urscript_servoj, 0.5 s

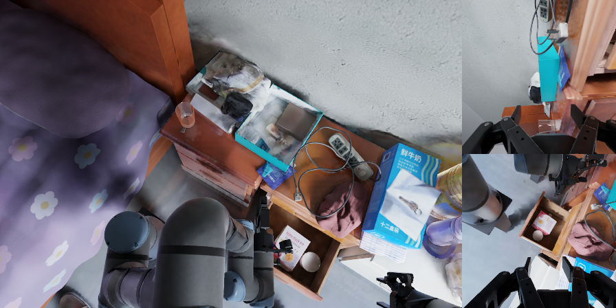R joints -93 -54 -138 -75 109 -123, 245 -360 183, 8 33 -94, 85 47 24, 59. L joints -149 -122 -134 -61 180 -44, 315 41 70, 86 51 0, -3 6 -100, 88. Camera 65 1 1072, 31 20 -93, 54 -84 0
servoj([-1.6173, -0.9343, -2.4040, -1.3054, 1.9064, -2.1499]) # right
rq_move(84) # right
servoj([-2.6003, -2.1270, -2.3396, -1.0655, 3.1399, -0.7620]) # left
rq_move(0) # left

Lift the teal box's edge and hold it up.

rq_move(85) # right
servoj([-2.4297, -2.1183, -2.4932, -1.5772, 3.6558, -1.4473]) # left
